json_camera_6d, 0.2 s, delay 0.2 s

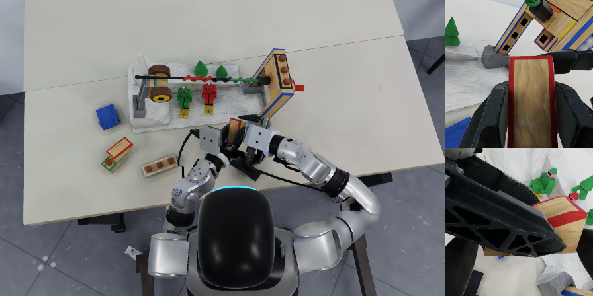R 38 -36 957, -81 -27 52, 31 -95 -1, 76. L 35 -49 949, 51 -75 42, 82 27 -51, 31. Camera 1013, 0 -31 -95
{"right": {"position": [0.038, -0.036, 0.957], "rotation": [-0.498, -0.149, -0.855, 0.307, -0.952, -0.013], "gripper": 0.076}, "left": {"position": [0.035, -0.049, 0.949], "rotation": [-0.267, -0.603, -0.752, 0.820, 0.268, -0.506], "gripper": 0.031}}

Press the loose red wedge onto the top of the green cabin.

{"right": {"position": [0.064, -0.028, 0.943], "rotation": [-0.495, -0.151, -0.856, 0.307, -0.952, -0.010], "gripper": 0.077}, "left": {"position": [-0.004, -0.034, 0.950], "rotation": [-0.186, -0.600, -0.778, 0.832, 0.325, -0.450], "gripper": 0.018}}
